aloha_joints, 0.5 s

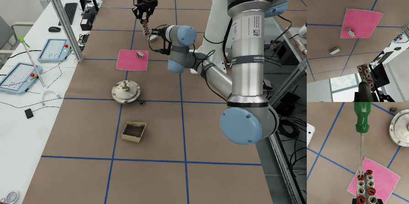R joints 35 -11 86 -130 110 305, 459 77 386, 2 -9 -100, 89 46 -2, 36. L joints -40 -85 -129 -160 -104 176, 375 224 408, 39 -79 -48, 92 28 29, 23. Camera 371 1118 1002, 2 -58 -81, -100 -3 0
[-0.698, -1.491, -2.247, -2.795, -1.821, 3.080, 0.26, 0.618, -0.200, 1.503, -2.265, 1.921, 5.319, 0.41]

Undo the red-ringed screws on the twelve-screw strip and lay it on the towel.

[-0.699, -1.491, -2.248, -2.792, -1.821, 3.043, 0.00, 0.613, -0.194, 1.497, -2.266, 1.919, 5.321, 0.00]
